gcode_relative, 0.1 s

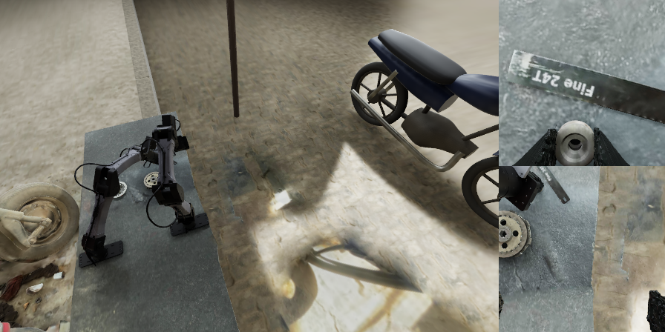R 275 -263 570, 44 1 -90, 1 -100 0, 94. L 465 -152 295, 35 -28 -89, -62 -78 0, 25. Camera -599 -332 1509, 56 -21 -81, -35 -94 0

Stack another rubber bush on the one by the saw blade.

T2 G91 G1 X0.2 Y-0.4 Z-1.6 A0.1 B-0.1 C-0.2 S43.7
